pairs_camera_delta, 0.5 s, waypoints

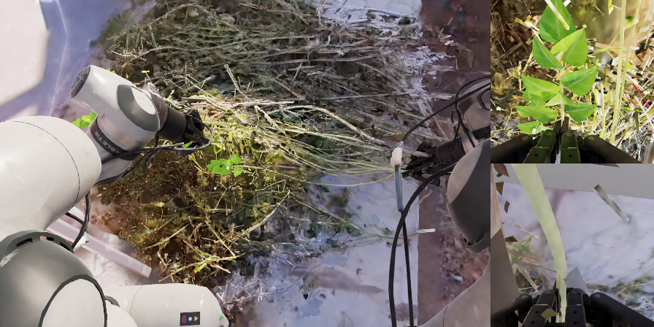R 467 26 858, -47 34 81, -10 89 -44, 10. L -109 -60 812, 55 25 80, 24 -96 14, 5. Camera 915, -11 -45 -89

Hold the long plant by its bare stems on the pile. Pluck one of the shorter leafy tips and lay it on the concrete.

R: position x=+0 y=+0 z=+0 grip=-10 | L: position x=+0 y=-3 z=-5 rotation rx=+0.0 ry=-0.1 rz=+0.0 grip=-1
